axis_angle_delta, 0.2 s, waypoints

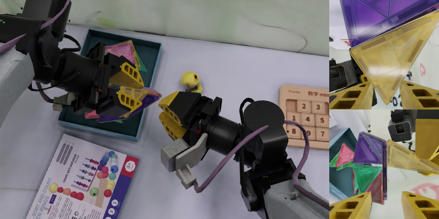R 304 24 152, 37 91 -18, 31 6 95, 31. L 311 75 197, 2 -81 -58, 100 3 -1, 28. Camera 56 -2 817, 35 4 -94, 11 -99 0

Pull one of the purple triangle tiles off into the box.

right position: 0.4 1.2 -0.2; rotation: 0.77 -0.03 0.63 0.4; gripper: 3.2
left position: 0.0 0.0 0.0; rotation: -0.49 -0.63 -0.60 0.8; gripper: 1.3
